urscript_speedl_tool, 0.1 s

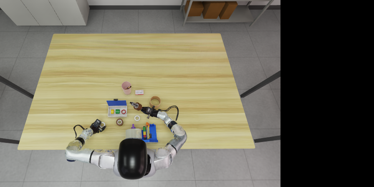R 22 1023 322, -82 39 41, -36 19 -91, 20. L -285 1089 223, 35 76 54, -85 1 53, 59. Camera 1101, 0 92 40, 100 0 0

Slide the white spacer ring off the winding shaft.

speedl(in_tool([0.000, 0.000, 0.000, 0.00, 0.00, 0.00]), a=5) # right
rq_move(255) # right
speedl(in_tool([0.000, 0.005, -0.003, 0.00, 0.00, 0.00]), a=5) # left
rq_move(75) # left
